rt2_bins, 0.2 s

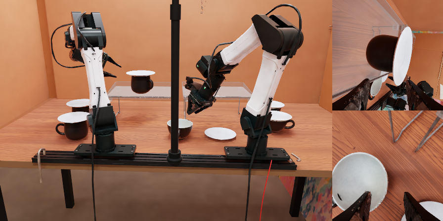R 238 -54 106, 28 45 -85, 72 -68 -13, 37. L 361 286 249, 38 -80 -46, 15 -44 89, 48. Camera -806 8 443, 95 5 -31, 5 -100 0

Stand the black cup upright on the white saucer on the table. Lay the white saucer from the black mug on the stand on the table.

0 133 136 115 127 128 128 155 132 117 123 126 130 128 130
